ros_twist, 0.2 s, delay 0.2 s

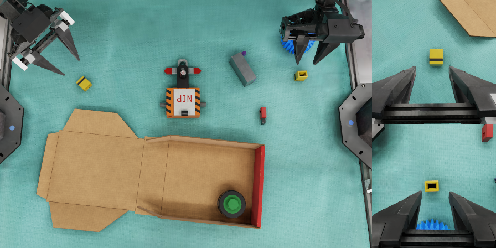R 149 -289 75, -53 0 -85, 2 100 -1, 35. L 142 265 66, -45 -53 -72, -75 66 -1, 43. Camera -160 13 786, 22 -2 -98, -1 -100 2

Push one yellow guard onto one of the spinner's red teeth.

right_twist: {linear: {x: -0.009, y: -0.017, z: -0.087}, angular: {x: 0.01, y: -0.06, z: 0.19}}
right_gripper: {position: 0.042}
left_twist: {linear: {x: 0.000, y: 0.000, z: 0.002}, angular: {x: 0.00, y: -0.01, z: 0.01}}
left_gripper: {position: 0.044}
